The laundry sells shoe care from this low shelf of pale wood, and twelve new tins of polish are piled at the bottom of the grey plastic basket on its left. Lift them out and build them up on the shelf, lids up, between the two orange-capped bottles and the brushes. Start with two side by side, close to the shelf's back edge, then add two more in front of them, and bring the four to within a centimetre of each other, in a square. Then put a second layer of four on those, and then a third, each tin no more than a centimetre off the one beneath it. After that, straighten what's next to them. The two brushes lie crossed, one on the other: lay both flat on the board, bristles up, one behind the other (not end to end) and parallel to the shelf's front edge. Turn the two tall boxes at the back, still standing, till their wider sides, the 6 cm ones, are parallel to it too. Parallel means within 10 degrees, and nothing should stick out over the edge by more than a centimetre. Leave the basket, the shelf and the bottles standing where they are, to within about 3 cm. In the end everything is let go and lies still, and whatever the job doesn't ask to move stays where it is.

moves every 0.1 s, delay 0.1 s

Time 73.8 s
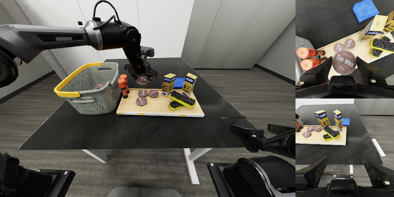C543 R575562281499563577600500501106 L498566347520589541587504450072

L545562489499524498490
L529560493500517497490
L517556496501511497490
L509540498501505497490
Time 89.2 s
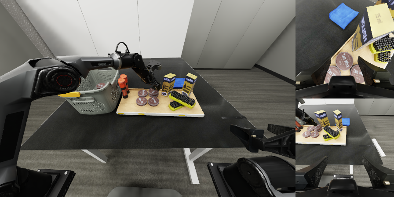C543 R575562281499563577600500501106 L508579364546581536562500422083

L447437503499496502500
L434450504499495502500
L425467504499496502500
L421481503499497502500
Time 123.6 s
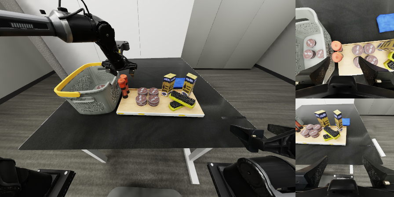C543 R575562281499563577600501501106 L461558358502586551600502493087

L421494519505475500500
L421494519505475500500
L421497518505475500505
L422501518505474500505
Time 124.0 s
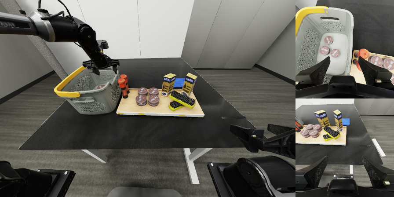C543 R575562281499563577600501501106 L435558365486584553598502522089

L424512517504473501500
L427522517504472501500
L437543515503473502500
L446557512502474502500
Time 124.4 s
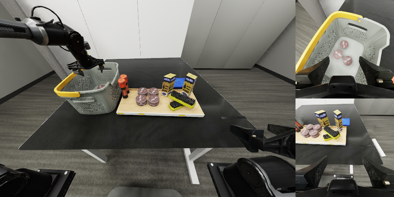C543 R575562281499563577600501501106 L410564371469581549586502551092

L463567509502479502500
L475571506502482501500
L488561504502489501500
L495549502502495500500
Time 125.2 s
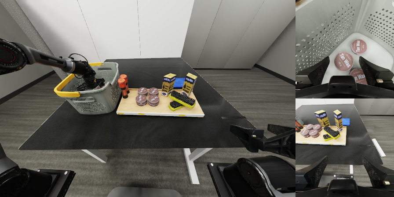C543 R575562281499563577600501501106 L400594373458580543573502568092

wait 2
L497506500
L496513500
L497519500
L498522499
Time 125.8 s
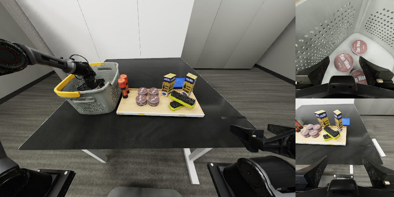C543 R575562281499563577600501501106 L400595373457579544573502569092

L499518498
L500514498
L500508499
L500504499
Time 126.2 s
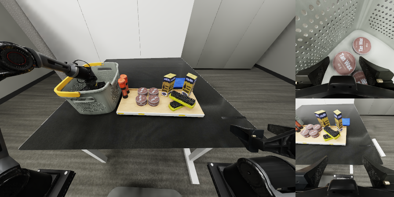C543 R575562281499563577600501501106 L399601373457579543573502569092

L500502499
L500502499
L499502499
L500502499
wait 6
L500500500500500501460
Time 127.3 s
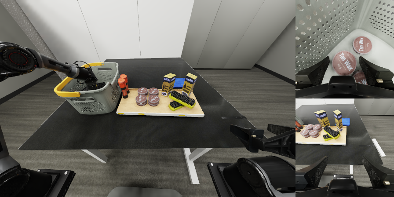C543 R575562281499563577600501501106 L399601373457579543573502569092

L500500500500500501460
L500500500500500500460
L499500500500500500460
L499500500500500500460
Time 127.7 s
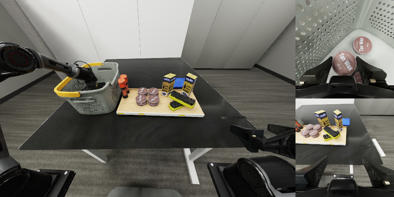C543 R575562281499563577600501501106 L399601373457579543573502569072

L500500500500500500460
L500486500
L501473500
L501450500
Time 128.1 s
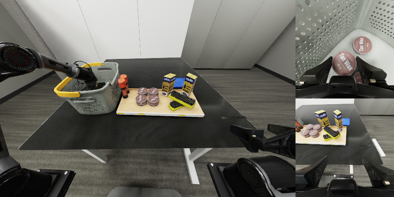C543 R575562281499563577600501501106 L399601372457580543573503568072

L501427502
L509413503502506500490
L517410502502512499490
L534417499501521499490
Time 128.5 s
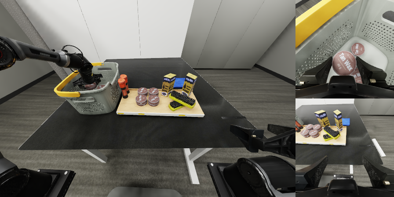C543 R575562281499563577600501501106 L400579373458579544576504565072

L547424498501526499490
L562438497501531499490
L573449497502534499490
L580464496502534499490
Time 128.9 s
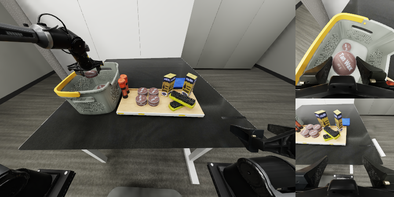C543 R575562281499563577600501501106 L417560372474580554592504538072

L584473495502533498490
L585480495502531498490
L586483496502531498490
L587485497503531497490
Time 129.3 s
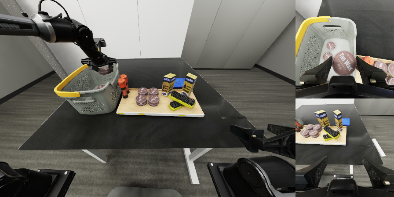C543 R575562281499563577600501501106 L443556369495581558600504504072

L587490497502531497490
L588492496502530497490
L588492496502529497490
L588494495502528497490
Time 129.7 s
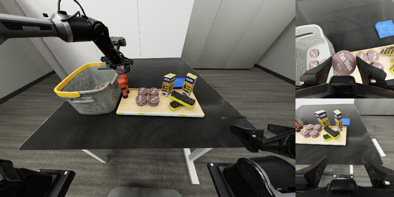C543 R575562281499563577600501501106 L469556368515581557596503471072

L587498494502527498490
L584508492501528498490
L581516492501529498490
L569532492500529498490
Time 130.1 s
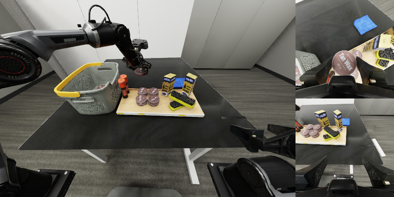C543 R575562281499563577600501501106 L495561366532581549582502443072

L558545493500529497490
L538547495501522497490
L524542499502515496490
L513528501503507496490
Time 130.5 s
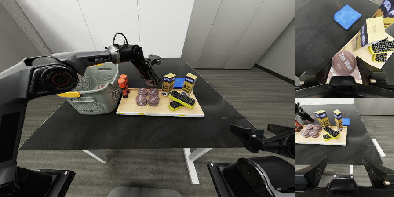C543 R575562281499563577600501501106 L508580363543583536564501423072

L508518503503503496490
L505509504503500496490
L505504504502500496490
L505500503502500496490
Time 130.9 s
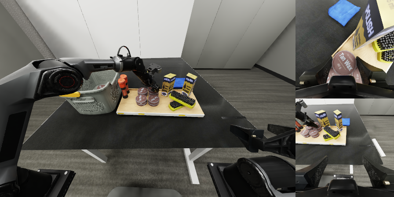C543 R575562281499563577600501501106 L508587363544582536562501422072

L505499503501500496490
L504496502501500497490
L504495502501499497490
L503495501
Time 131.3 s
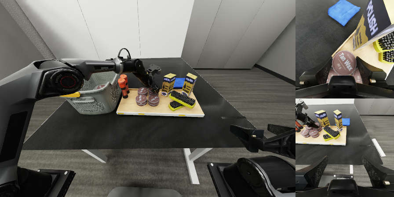C543 R575562281499563577600501501106 L509588364545581537562501422072

L503495501
L503495501
L503495500
L503495500
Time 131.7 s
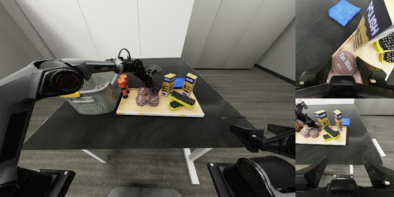C543 R575562281499563577600501501106 L509588364546581537563501422072

L502495500
L502496500
L501496501
L501496501
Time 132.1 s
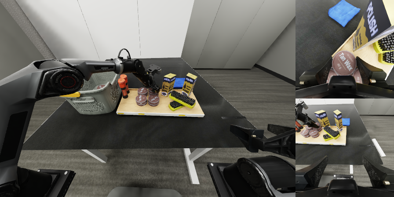C543 R575562281499563577600501501106 L509588364546581537563500422072

L501497501
L501497501
L501497501
L500497501
L500497501
L501498500
L501498500
L500498501
L500498500
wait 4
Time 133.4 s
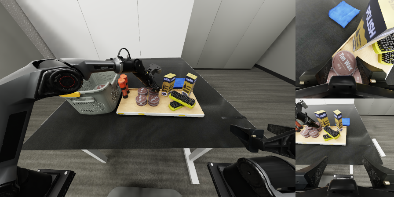C543 R575562281499563577600501501106 L509587364547580538563500422072

hold
L500503500
L500506500
L500505500500501500514
L500505499500500501513
L500505499499500501511
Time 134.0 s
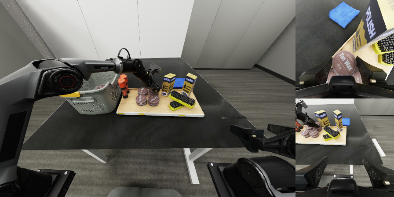C543 R575562281499563577600501501106 L510587364547579538563500422083

L499506499
L499506498
L499506498
L499492499
L498478499
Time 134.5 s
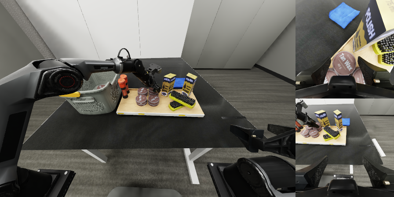C543 R575562281499563577600501501106 L510587364547579538563500422083

L492455499
L486437500499499502500
L468430502499497503500
L452431504498496503500
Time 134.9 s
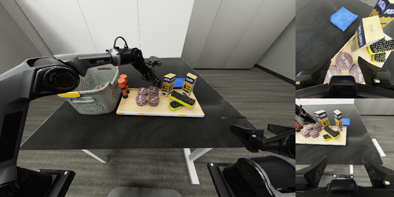C543 R575562281499563577600501501106 L508571364546581537563499422083

L435448505498496504500
L424463506497495504500
L419479505498496503505
L419490503498497501505
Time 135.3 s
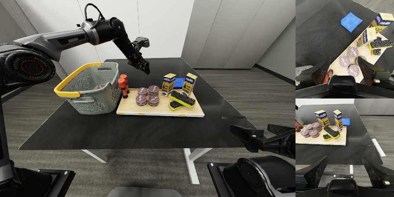C543 R575562281499563577600501501106 L485554367541582539568501427085

L419498502499498500500
L420500503500498499500
L421499504502498498500
L422499504503498497500
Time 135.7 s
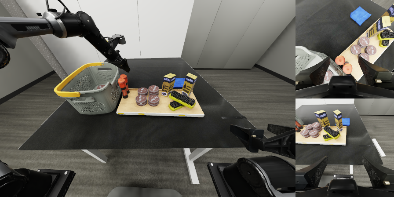C543 R575562281499563577600501501106 L458554368540583539571499429087

L423503504502498498506
L423508504501498499506
L433528503498498502500
L444547500494499504500
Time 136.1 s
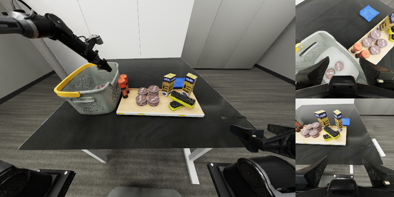C543 R575562281499563577600501501106 L431555371539581543574501433093

L467567498491499506500
L483581499490499506500
L493586499492499505500
L497586498494500504500
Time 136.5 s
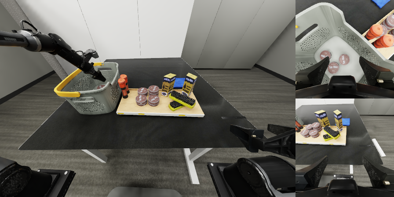C543 R575562281499563577600501501106 L423577370533587536575499434093

L499571498497501503500
L501557499
L502533500
L502517500
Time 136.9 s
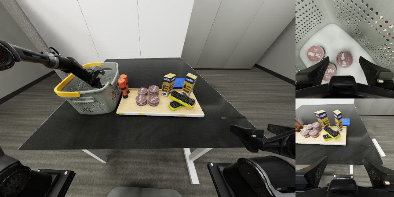C543 R575562281499563577600501501106 L422596369531589535575500434093

L502508499
L502507497
L502507497
L502506497
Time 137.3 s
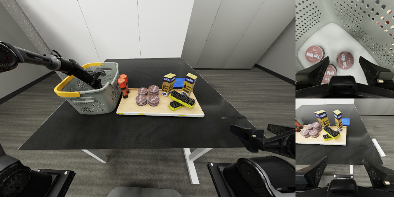C543 R575562281499563577600501501106 L422596370531588535575500434093

L501505498
L501502499
hold
hold
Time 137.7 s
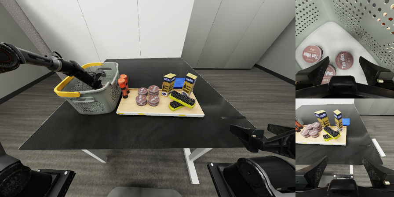C543 R575562281499563577600501501106 L423598369531589534575499434093

hold
L499509499
L498518498
L498523499
L497523500
L497516501
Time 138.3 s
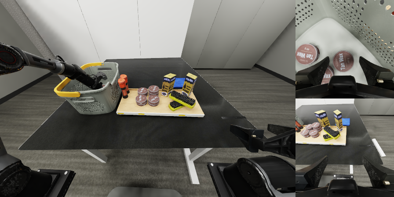C543 R575562281499563577600501501106 L423604368532589533574498433093

L497510501
L497505501
L497502501
L497501501
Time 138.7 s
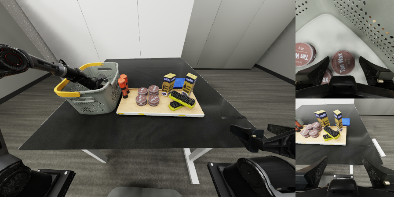C543 R575562281499563577600501501106 L423606368532589534574499433093

L497500501
L497500501
L497500501
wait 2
L499500501500500500460
L500500501500500500460
